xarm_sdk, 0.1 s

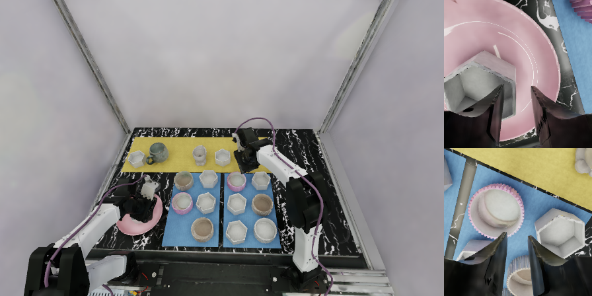R 408 -122 111, 41 19 -89, 42 -91 0, 24. L 216 294 43, 39 -17 -90, -39 -92 1, 30. Camera -121 -54 885, 65 4 -76, 4 -100 -2
right.set_servo_cartesian([408.0, -122.4, 111.4, -180.0, -26.7, 24.6])
right.set_gripper_position(242)
left.set_servo_cartesian([215.5, 293.9, 42.7, 179.6, -25.6, -23.0])
left.set_gripper_position(307)

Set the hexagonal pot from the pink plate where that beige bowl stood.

right.set_servo_cartesian([408.1, -122.5, 111.5, -180.0, -26.7, 24.6])
right.set_gripper_position(247)
left.set_servo_cartesian([221.4, 295.2, 39.8, 179.7, -27.3, -23.0])
left.set_gripper_position(313)
